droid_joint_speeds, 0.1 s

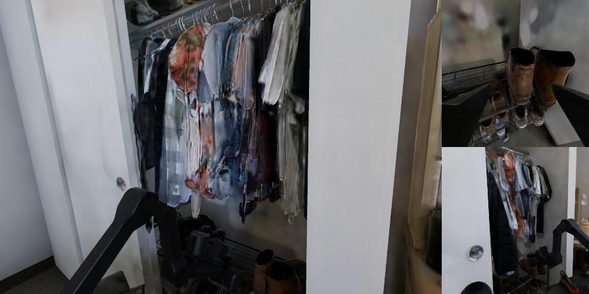R joints -3 141 54 62 17 7, 505 -75 -56, 85 -34 -40, -36 -93 2, 86. Camera -31 -444 489, 79 59 -18, 59 -81 -6

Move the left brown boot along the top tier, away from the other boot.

[-0.04, 0.13, 0.24, -0.12, -0.02, 0.00, 0.00]
